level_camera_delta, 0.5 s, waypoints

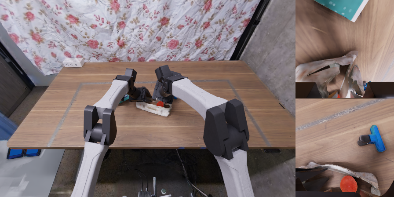R 62 570 511, -4 80 60, 96 21 -21, 55. L 9 597 556, 45 83 32, 14 -42 90, 25. Camera 634, -1 73 68, 100 1 0

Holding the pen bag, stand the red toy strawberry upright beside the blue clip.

R500534509495500497502 L496506496498499503505
